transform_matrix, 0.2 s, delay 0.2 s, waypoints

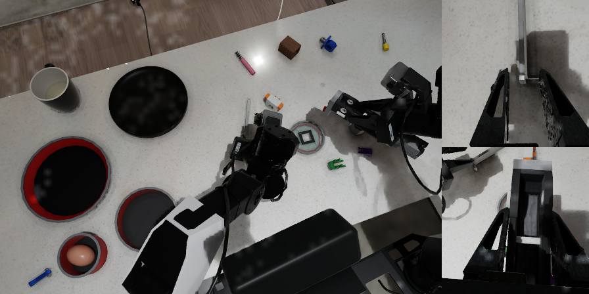R 310 -302 170, 63 40 -67, 43 -90 -13, 34. L 385 -108 48, 69 -19 -70, -51 -82 -27, 26. Camera 186 51 718, 29 -13 -95, -41 -91 0
right matrix: 0.650 0.426 0.630 0.310 0.201 -0.895 0.398 -0.302 0.733 -0.132 -0.667 0.170; gripper: 0.034
left matrix: 0.519 -0.507 0.688 0.385 -0.543 -0.817 -0.193 -0.108 0.660 -0.274 -0.699 0.048; gripper: 0.026

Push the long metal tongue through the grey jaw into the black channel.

right matrix: 0.644 0.435 0.629 0.310 0.205 -0.891 0.405 -0.301 0.737 -0.132 -0.663 0.170; gripper: 0.000
left matrix: 0.521 -0.511 0.684 0.386 -0.540 -0.818 -0.199 -0.109 0.661 -0.266 -0.702 0.044; gripper: 0.025
